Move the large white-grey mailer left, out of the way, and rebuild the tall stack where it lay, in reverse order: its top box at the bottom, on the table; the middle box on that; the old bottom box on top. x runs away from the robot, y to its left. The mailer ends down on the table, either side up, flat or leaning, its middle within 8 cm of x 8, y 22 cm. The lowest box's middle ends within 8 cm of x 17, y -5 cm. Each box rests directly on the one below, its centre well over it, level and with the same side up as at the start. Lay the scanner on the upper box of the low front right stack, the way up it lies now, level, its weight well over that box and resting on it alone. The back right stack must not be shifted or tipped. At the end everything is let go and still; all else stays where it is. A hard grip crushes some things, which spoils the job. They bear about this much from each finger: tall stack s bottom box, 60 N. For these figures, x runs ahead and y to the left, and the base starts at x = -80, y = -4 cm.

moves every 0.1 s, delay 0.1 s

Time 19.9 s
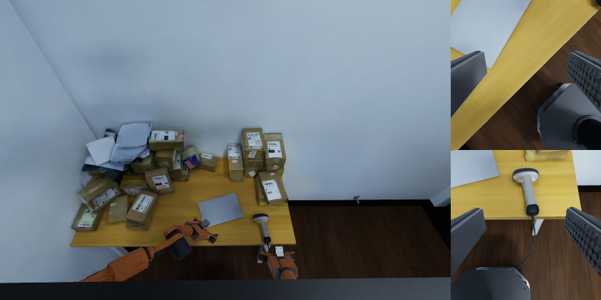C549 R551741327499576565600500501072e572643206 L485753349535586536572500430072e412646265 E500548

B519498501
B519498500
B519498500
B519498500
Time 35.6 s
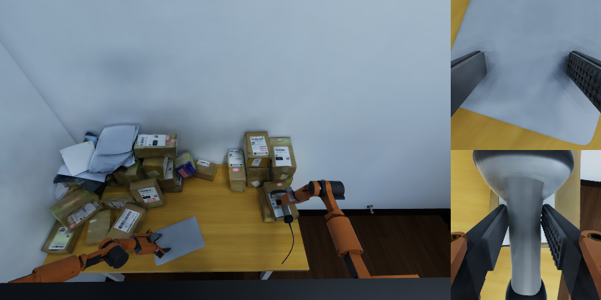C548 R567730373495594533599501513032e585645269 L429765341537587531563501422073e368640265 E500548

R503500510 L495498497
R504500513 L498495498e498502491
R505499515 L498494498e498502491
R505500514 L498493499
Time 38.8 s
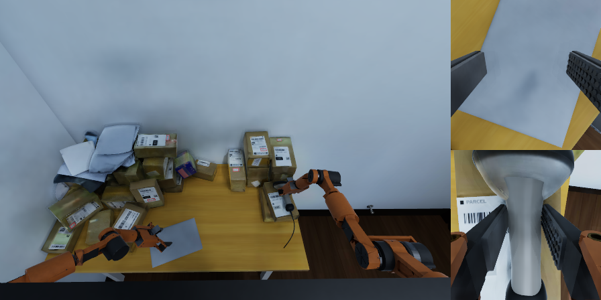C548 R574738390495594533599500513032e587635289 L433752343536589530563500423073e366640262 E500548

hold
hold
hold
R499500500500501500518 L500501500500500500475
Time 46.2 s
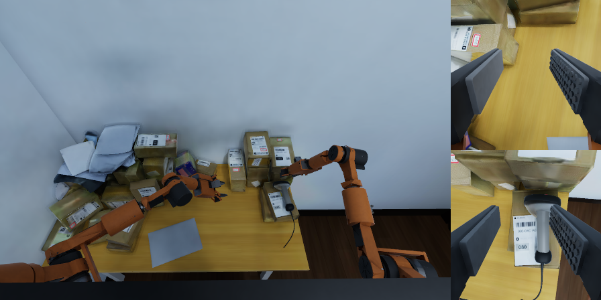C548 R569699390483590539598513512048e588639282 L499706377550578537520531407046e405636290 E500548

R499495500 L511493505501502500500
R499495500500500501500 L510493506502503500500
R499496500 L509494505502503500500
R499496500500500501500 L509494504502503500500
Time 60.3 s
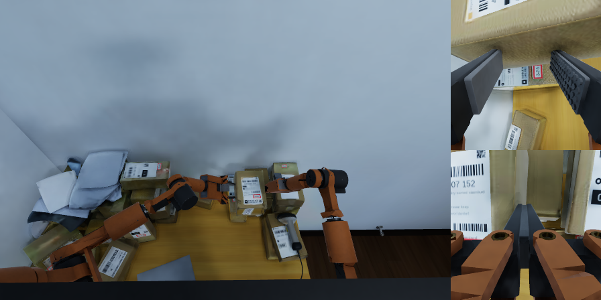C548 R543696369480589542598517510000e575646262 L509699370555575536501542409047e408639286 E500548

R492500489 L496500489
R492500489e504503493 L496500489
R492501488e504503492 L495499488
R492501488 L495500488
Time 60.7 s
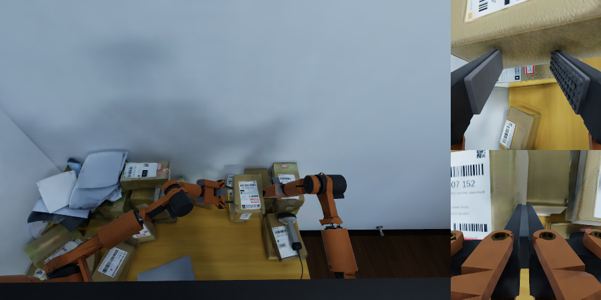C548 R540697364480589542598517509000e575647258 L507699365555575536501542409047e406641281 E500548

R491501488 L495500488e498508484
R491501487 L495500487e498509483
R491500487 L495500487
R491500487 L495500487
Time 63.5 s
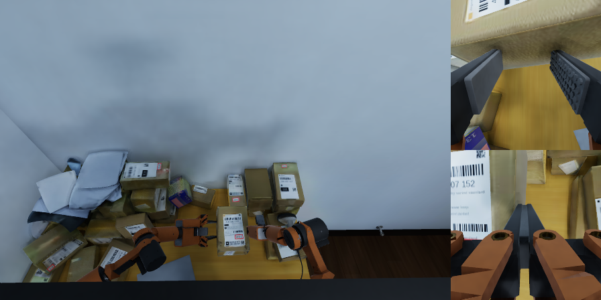C548 R524710334480589541598517509000e576650232 L490712334555575536501542409047e392650248 E500548

R495508493 L499508492
R495509493e505501497 L499508492
R494510492e505501496 L498510493
R494511492 L498510492
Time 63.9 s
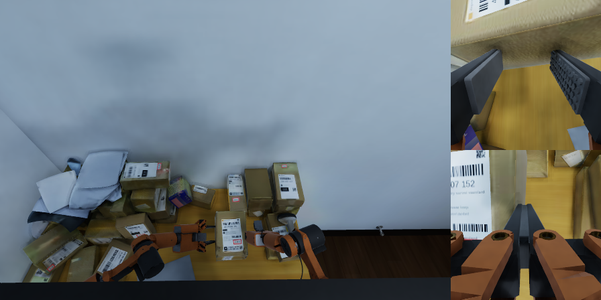C548 R523714331480589542598517509000e577650229 L489716332555575536501542409047e390651245 E500548

R494511492 L498510491
R494510492 L498510491
R494510492 L498509492
R494510492 L498509492
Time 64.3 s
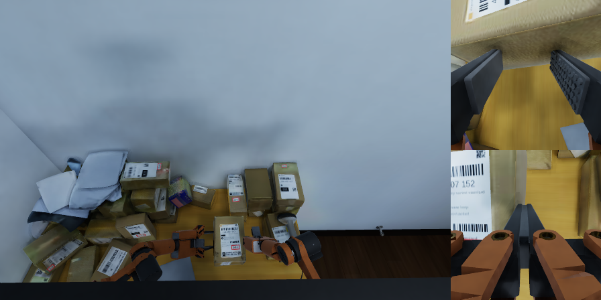C548 R521719327480589541598517510000e577650226 L487721328555575535501542409047e389651241 E500548

R495509493 L499509493
R495509493 L499509493
R494510492 L498509492
R494511492 L498509492
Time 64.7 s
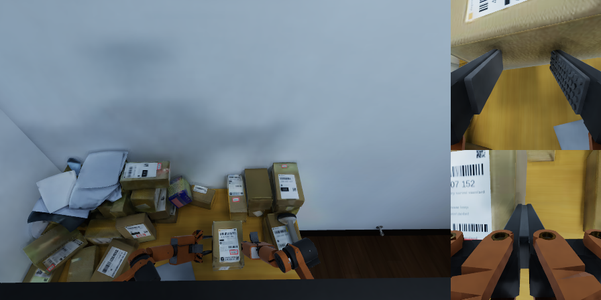C548 R519723324480589541598517510000e577650224 L486725325556575535501542409047e388651239 E500548

R494510492 L498510492
R494510492 L498510492
R494510492 L498510492
R494510492 L498510492
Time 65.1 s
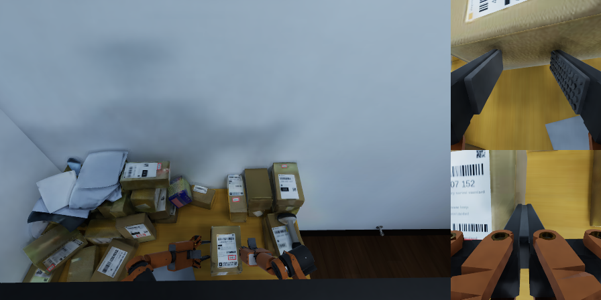C548 R518728320480589541598517510000e577650221 L484730321556575535501542409047e387650236 E500548

R495509493 L499508493
R495509493 L499508492
R494510493 L498509492
R494510492 L498510492
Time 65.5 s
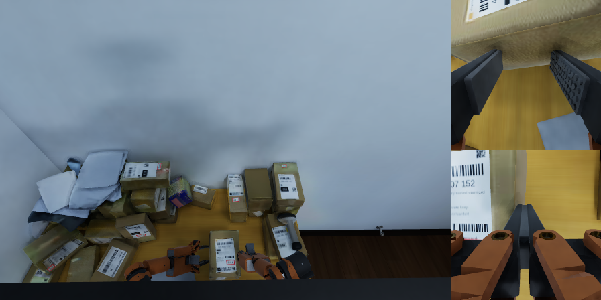C548 R516732317480589541598517510000e577649219 L483734318556575535501542409047e386650233 E500548

R494510492 L498510492
R494510492e503501499 L498509492
R494510492e503501500 L498509492
R495510493 L499509493
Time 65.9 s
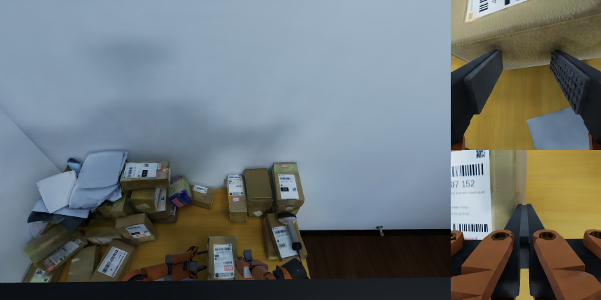C548 R514736313480589541598518509000e577649218 L481739314555575535501542409047e386650231 E500548

R495510494 L499509493
R495509494 L499509494
R495508495 L499508495
R495507495 L499507495
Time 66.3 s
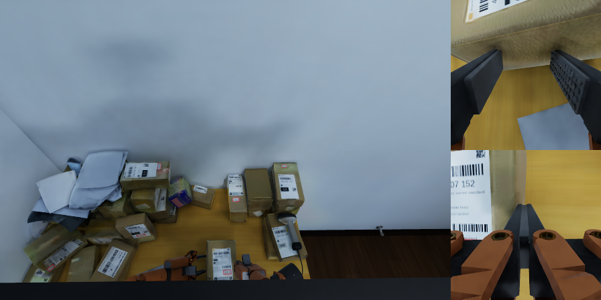C548 R513741311480589541598517510000e577649217 L479743311556575535501542409047e385650229 E500548

R496506496 L500506496
R497504498 L501503497
R497504499 L502503499
R498506499 L502505499
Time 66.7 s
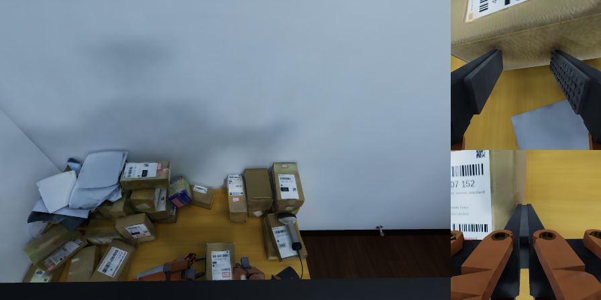C548 R512743309480589541598517510000e576649217 L479745310556575535501542409047e385650228 E500548

R498506499 L502505500
R497505500 L502504500
R498504500 L502504500
R498504500 L502504500
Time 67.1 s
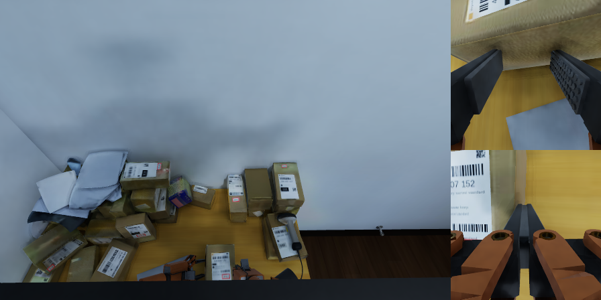C548 R512746308480589541598518509000e576649217 L478748309556575535501541409047e386650229 E500548

R498504500e504502505 L502503500
R498504500e504502505 L502503500
R498503501 L502502500
R498503501 L502502500
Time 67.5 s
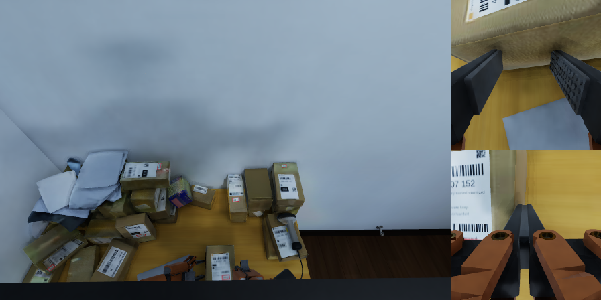C548 R512748308480589541598518509000e577649219 L478750309556575535501541409047e386650229 E500548

R498503501 L502503500
R498504501 L502504500
R498504500 L502504500
R498502500 L503501501
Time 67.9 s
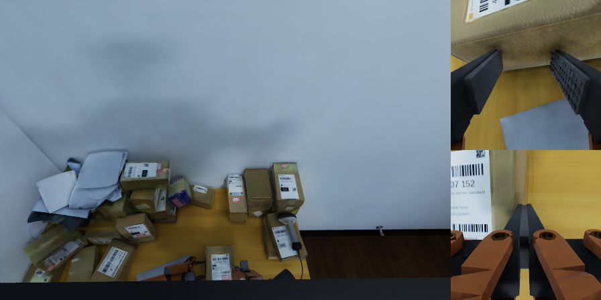C548 R512750308480589541598517510000e577649219 L478752309556575535501541409047e387650230 E500548

R498502501 L503501501
R499502501 L502502500
L502501500
R498500501 L502499501
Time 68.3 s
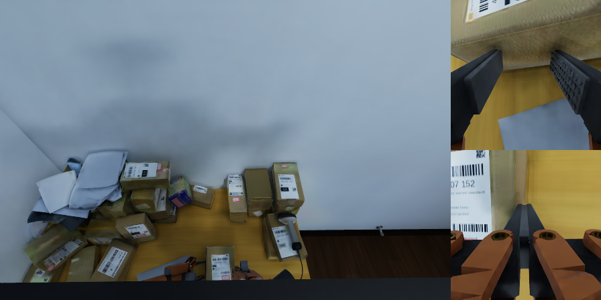C548 R512751308480589541598518510000e577649219 L478753309556575535501541409047e387650230 E500548

R498500501 L502499501
L502499500
L502499500
L502499500
L503499500
L502499500
L502499501
L503499501
L502499500
L502499500
L502499500
R505500500 L496499501
R510500499 L490499501
R507500500 L494500500
R507498500 L494498500
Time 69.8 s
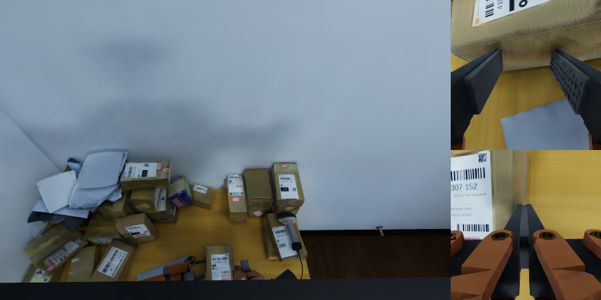C548 R512750309479588542598519510000e579650219 L478752309557574535502542409047e386650231 E500548

R509496499 L491496501
R507493499 L493492501
R504489500 L497488500
R503487500 L499487499
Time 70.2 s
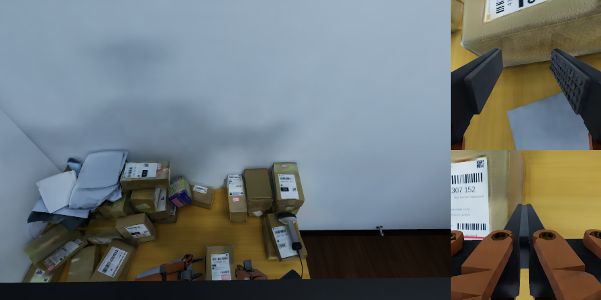C548 R514747309478588542598520510000e581650218 L475749310557574536502542409047e382649230 E500548

R503487500 L498488500
R502493499 L498492500
R503494502 L501493503
R505491506 L503491506
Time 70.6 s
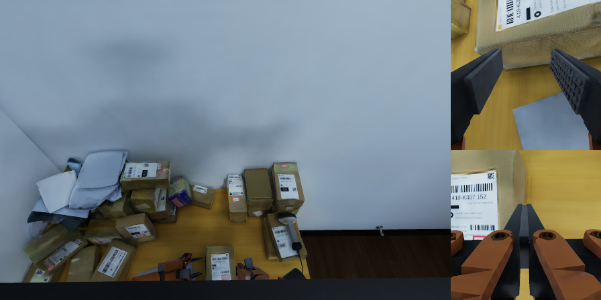C548 R515742309478588542597520510000e582649216 L475744310557574535502542409047e380648229 E500548

R505489507 L504489507
R505489507499500499500 L504489507
R505490507 L504489507
R504491507 L503490507
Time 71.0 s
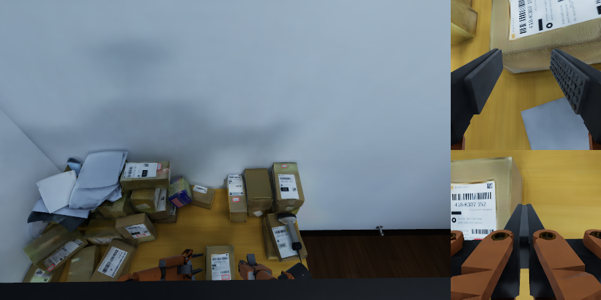C548 R517737311479589541598519510000e583650217 L476739312557574535502542409047e380649230 E500548

R504493508 L505493508
R506495510500501499500 L507495510
R506495511 L507495511
R505495510 L507495511e502501514
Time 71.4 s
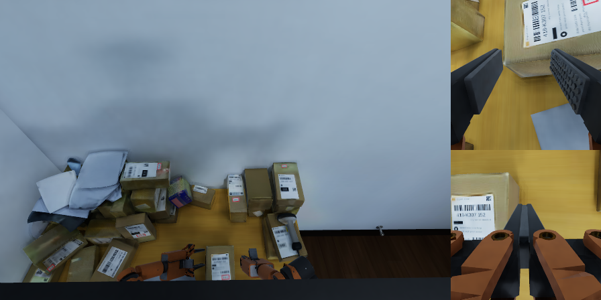C548 R519735314479589541598519509000e583650219 L478736316557574535502542409047e381649232 E500548

R505496510499500499500 L507495511
R506496511 L507496511
R506495511 L507496511499500500500
R506495510500500499500 L507495511
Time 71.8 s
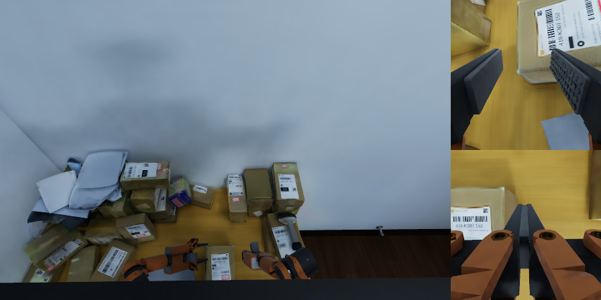C548 R521732318480589540598518508000e583651223 L481734320557574535502542409047e382649238 E500548

R506496511 L507495511
R505496511499500498500 L508495511
R506495511 L508495511
R505495511 L507495511
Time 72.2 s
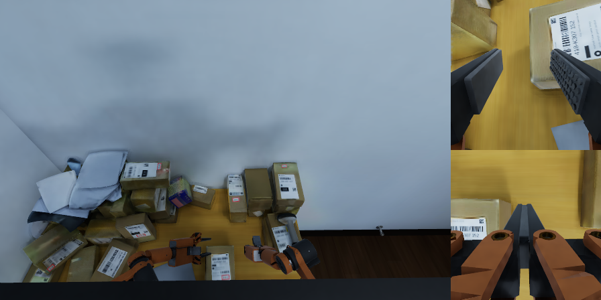C548 R523730323482590539598516508000e583651227 L485732326557574535501541409047e385650243 E500548

R505496510 L507495511
R506495511 L507495511499499500500
R506495511500500499500 L508495511
R506496511 L508495511
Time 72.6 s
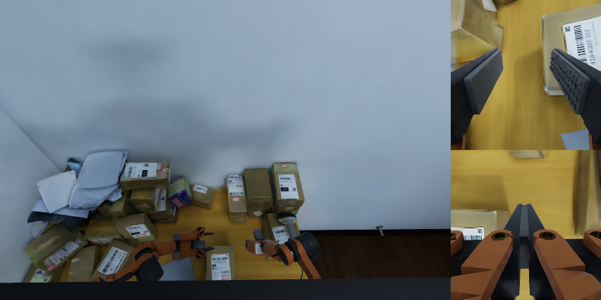C548 R525728328482590539598516508000e583651231 L488730330557575535502541409047e388650247 E500548

R506496511499500499500 L507496510
R506495510 L507495511
R505495511500500499500 L508495511
R506496511 L508495511
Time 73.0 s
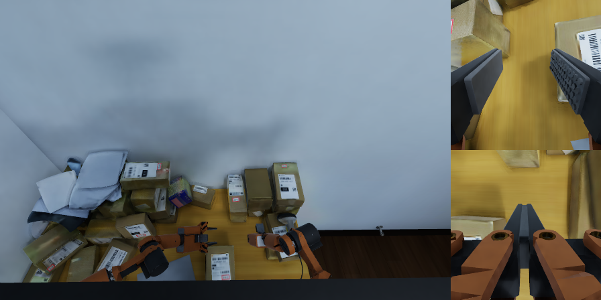C548 R527725332483591538599515508000e583652235 L491728335557575535502541409047e391650252 E500548

R506495511500500499500 L507495511499500500500
R506495511499500498500e495500509 L507495511
R505495511 L508495511
R505495510 L508496510
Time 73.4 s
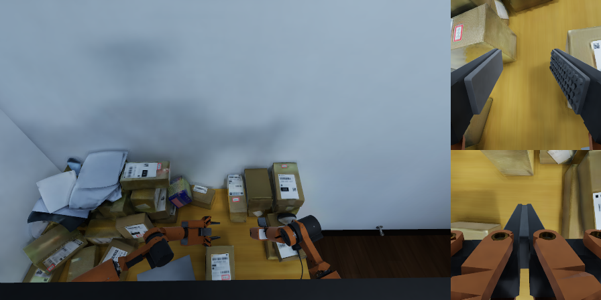C548 R530723336485591538599513508000e582651239 L493726339557575534502540408047e393649256 E500548

R506496510 L507495511
R506496511499501499500 L507495511
R506495511 L508495511e511500507
R506495511 L508495511499500499500e512500507
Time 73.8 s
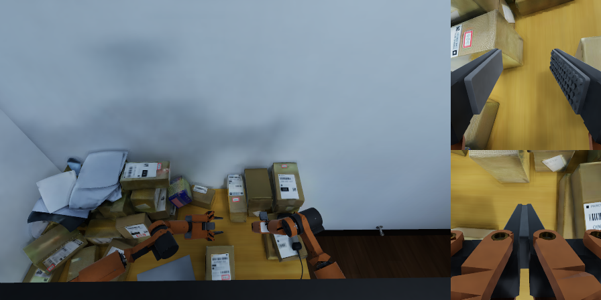C548 R532721341486592537599512507000e582651244 L497723344557575534502540408047e397649261 E500548

R506496511500500499500 L508495511
R505496511 L507495511
R505495510500500498500 L507495511
R506495510 L507495511
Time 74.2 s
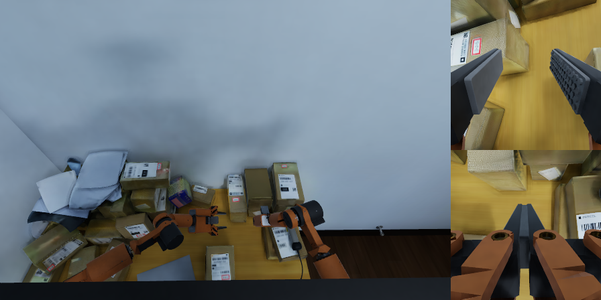C548 R534718346487592537599511507000e582651248 L500721348557575533502539408047e401648264 E500548

R507496511 L507495511499499500500
R506496511499500499500 L508495511
R506495511 L508495511
R505495511 L507495511
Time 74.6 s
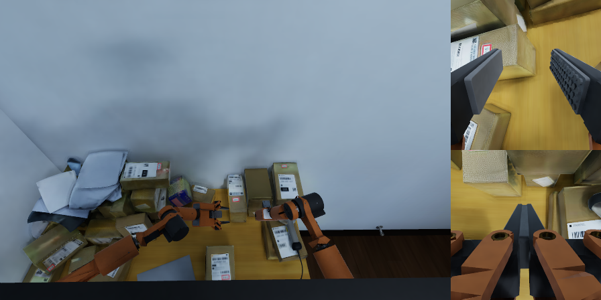C548 R536717350489593536599510507000e582650252 L503719353557575533503538408047e404647268 E500548

R506495511499500499500 L507495511
R506495511 L508495511
R505495511 L508494511
R506496510500500499500 L507494511
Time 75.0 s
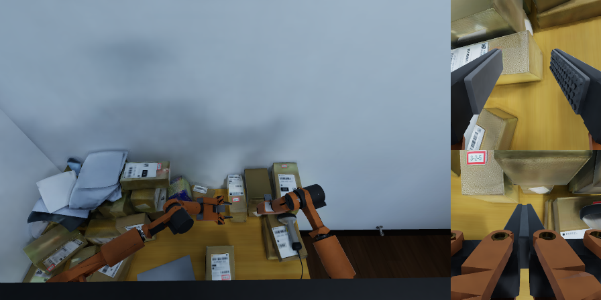C548 R538714355489593535599509507000e582649258 L507717358557575533503538408047e408645273 E500548

R506495511 L507495511
R506495511500501499500 L508495511
R506496511 L507495511499500500500
R505496510499500499500 L507495511
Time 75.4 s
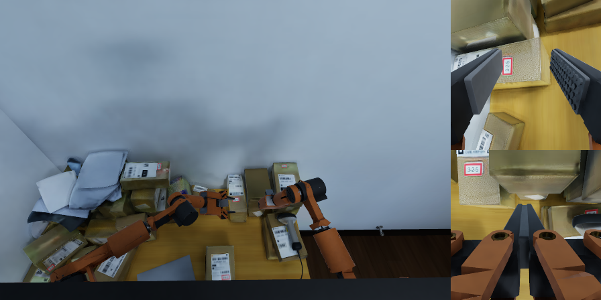C548 R540712359490593535600508506000e582648262 L510715362557576533503538407047e411643278 E500548

R506495510 L508495511
R506495511 L508495511
R506495511500500499500 L507495511e504491516
R506495511 L507494511e503491516
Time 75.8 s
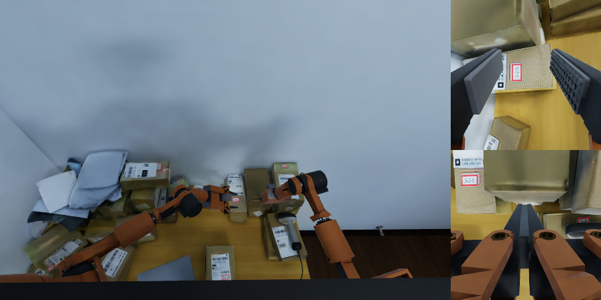C548 R542710364491594534600507506000e582646267 L513713367557576532503537407047e414640283 E500548

R505495511499500498500 L507494511
R506495511 L508495511499499500500
R506495511 L508495511
R506496510 L508494511
